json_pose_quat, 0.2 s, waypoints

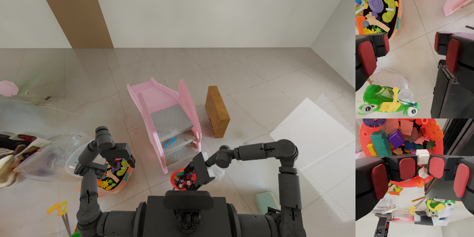R 293 -12 466, -10 45 -89, -98 -21 0, 2. L 384 441 520, 1 2 -100, 1 -100 -2, 106. Camera -65 25 1623, 63 2 -77, 2 -100 -1
{"right": {"position": [0.293, -0.012, 0.466], "rotation": [0.149, -0.756, 0.610, 0.186], "gripper": 0.002}, "left": {"position": [0.384, 0.441, 0.520], "rotation": [0.008, -1.000, -0.003, -0.005], "gripper": 0.106}}

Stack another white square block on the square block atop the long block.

{"right": {"position": [0.292, -0.012, 0.478], "rotation": [0.152, -0.755, 0.610, 0.186], "gripper": 0.000}, "left": {"position": [0.385, 0.440, 0.521], "rotation": [0.007, -1.000, -0.004, -0.005]}}
